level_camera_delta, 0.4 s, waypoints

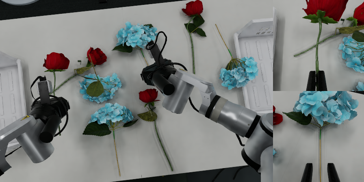R 63 876 232, -27 82 51, 90 2 44, 27. L -303 851 95, -9 86 51, 99 1 17, 6. Camera 962, 0 99 16, 100 0 0

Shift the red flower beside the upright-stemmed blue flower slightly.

R500500500500500500501 L487530368511501502494
